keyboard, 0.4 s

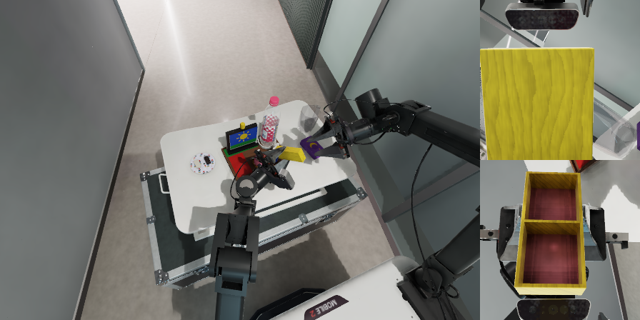R 227 505 390, -87 49 -10, 50 84 -24, 59. L 149 565 408, 73 -24 64, 49 84 -25, 44. Camera 709, 0 83 56, 100 0 0

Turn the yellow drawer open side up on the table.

L> d1 x44
